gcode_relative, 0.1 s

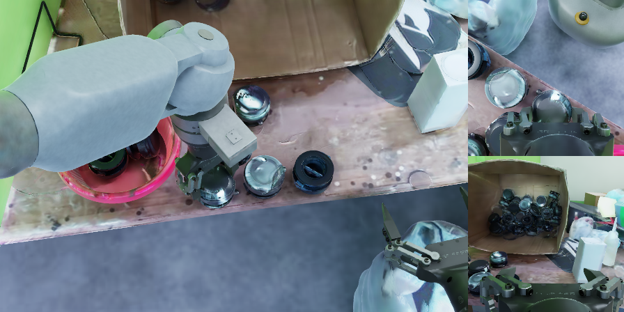R 421 -219 151, 95 12 -28, 13 -99 0, 103. L 514 44 19, -7 -5 -100, -54 84 -1, 59. Camera 117 51 967, 42 -4 -90, -9 -100 0

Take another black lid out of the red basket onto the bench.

T2 G91 G1 X0.5 Y0.1 Z0.3 A0.0 B-0.2 C0.0 S74.1
